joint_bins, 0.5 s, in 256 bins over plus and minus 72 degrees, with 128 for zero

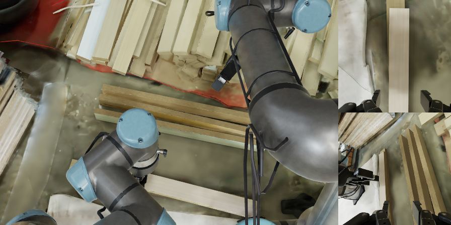R joints -102 -102 -106 -97 126 -248, 389 -234 186, -33 67 -67, 56 -43 -71, 42. L joints 28 -108 145 -127 -90 58, 249 -9 85, 0 0 -100, 86 -50 0, 68. Camera -106 28 1263, 39 -11 -92, -27 -96 0

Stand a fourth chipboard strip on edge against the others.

128 128 128 128 128 128 121 123 139 133 112 128 123 198
